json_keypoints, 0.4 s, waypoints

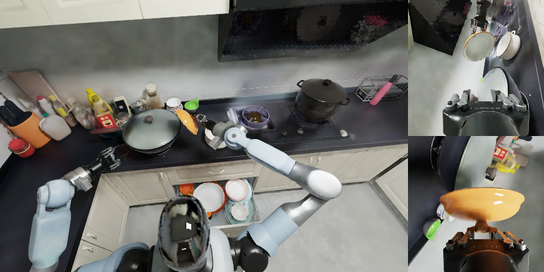R 624 -42 284, 79 59 -18, -14 46 88, 29. L 437 283 282, 77 -61 -20, -36 -16 -92, 43. Camera -104 -55 933, 66 -3 -75, -9 -100 -3
{"right": {"points": [528.8, -112.8, 305.0, 627.0, -53.6, 262.0, 620.0, -31.0, 305.5]}, "left": {"points": [344.7, 356.4, 305.5, 425.2, 277.9, 252.8, 448.3, 288.2, 310.9]}}

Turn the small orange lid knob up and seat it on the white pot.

{"right": {"points": [542.2, -171.4, 300.2, 645.2, -119.3, 265.6, 639.6, -104.2, 277.6]}, "left": {"points": [342.8, 356.1, 306.6, 423.3, 277.6, 253.8, 446.5, 287.9, 312.5]}}
